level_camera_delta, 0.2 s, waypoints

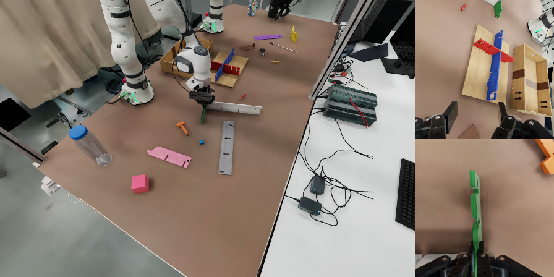R -37 806 821, 1 100 0, -99 1 17, 7. L 425 554 1412, -64 71 -30, -77 -61 20, 60. Camera 858, -2 81 59, 100 2 0

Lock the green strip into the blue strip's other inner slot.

R498500501500500501493 L500500500500500500499
